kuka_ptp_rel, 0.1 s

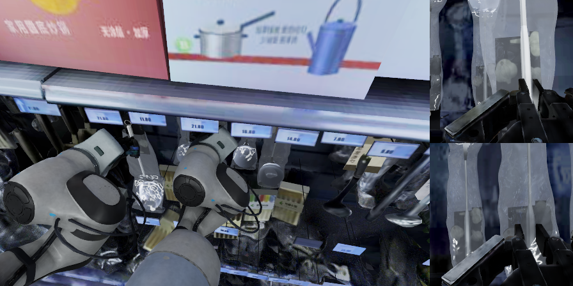R joints -61 -53 89 -136 6 192 52, 597 26 1089, 95 -1 -32, 1 100 1, 21. L joints -15 -40 -13 -164 -74 197 56, 462 247 1131, 90 -4 -43, 4 100 -1, 11. Camera -10 -68 1605, 72 11 -69, 16 -99 0

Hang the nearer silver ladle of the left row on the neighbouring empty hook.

R: PTP_REL {A1 0.06, A2 0.06, A3 -0.04, A4 -0.03, A5 -0.04, A6 -0.04, A7 -0.07}
R: GRIP(21.5)
L: PTP_REL {A1 0.00, A2 0.00, A3 0.00, A4 0.00, A5 -0.07, A6 0.02, A7 0.06}
L: GRIP(0.0)
